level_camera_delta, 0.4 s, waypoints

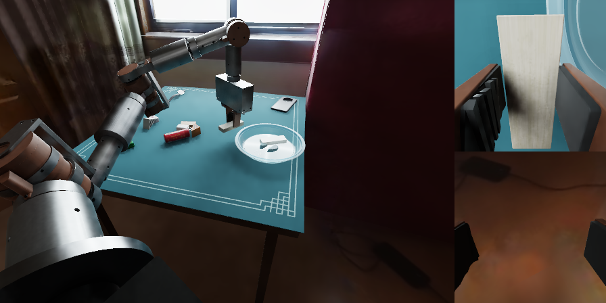R 728 803 60, 48 69 54, 77 -3 -64, 72. L 17 366 679, 0 100 1, 58 1 -81, 30. Base. Head 41 37. Camera 439, -1 59 81, 100 1 0

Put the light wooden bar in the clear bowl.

R500500500 L624504398500541500489 B500500498 E499499
